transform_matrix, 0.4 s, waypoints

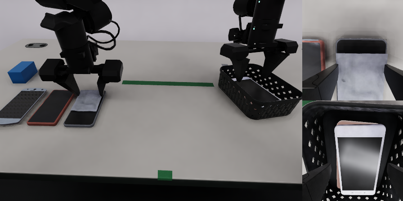R 353 -259 60, -14 -4 -99, 27 -96 0, 79. L 307 182 26, 16 0 -99, 1 -100 0, 62. Camera -100 10 302, 81 1 -59, 2 -100 1
right matrix: 0.953 0.270 -0.136 0.353 0.267 -0.963 -0.042 -0.259 -0.142 0.004 -0.990 0.060; gripper: 0.079
left matrix: 0.987 0.007 0.163 0.307 0.007 -1.000 0.003 0.182 0.163 -0.002 -0.987 0.026; gripper: 0.062

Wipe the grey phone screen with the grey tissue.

right matrix: 0.955 0.265 -0.134 0.354 0.261 -0.964 -0.047 -0.259 -0.142 0.010 -0.990 0.060; gripper: 0.080
left matrix: 0.970 0.008 0.243 0.357 0.008 -1.000 0.004 0.181 0.243 -0.002 -0.970 0.026; gripper: 0.058
